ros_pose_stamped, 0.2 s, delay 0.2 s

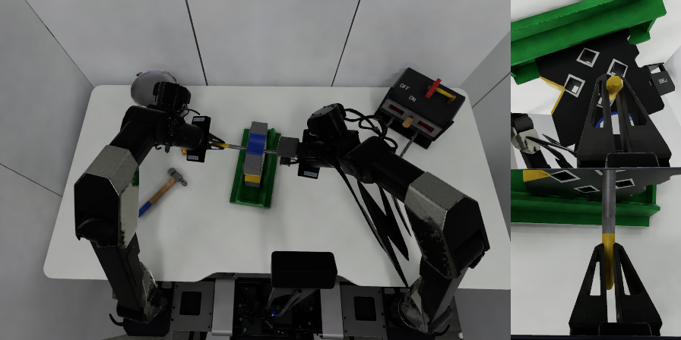R 348 -25 122, 35 54 -76, 93 -13 34, 10. L 374 153 118, 20 -61 -77, 93 -13 34, 10. Camera 8 42 824, 39 3 -92, 3 -100 -2
right_pose: {position: {x: 0.3476, y: -0.0250, z: 0.1220}, orientation: {x: -0.672, y: -0.656, z: -0.334, w: 0.077}}
right_gripper: {position: 0.0098}
left_pose: {position: {x: 0.3737, y: 0.1532, z: 0.1178}, orientation: {x: 0.742, y: 0.579, z: -0.114, w: 0.320}}
left_gripper: {position: 0.0098}

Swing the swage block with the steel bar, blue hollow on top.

right_pose: {position: {x: 0.3466, y: -0.0261, z: 0.1153}, orientation: {x: -0.673, y: -0.656, z: -0.334, w: 0.078}}
right_gripper: {position: 0.0000}
left_pose: {position: {x: 0.3747, y: 0.1531, z: 0.1095}, orientation: {x: 0.741, y: 0.581, z: -0.113, w: 0.318}}
left_gripper: {position: 0.0000}
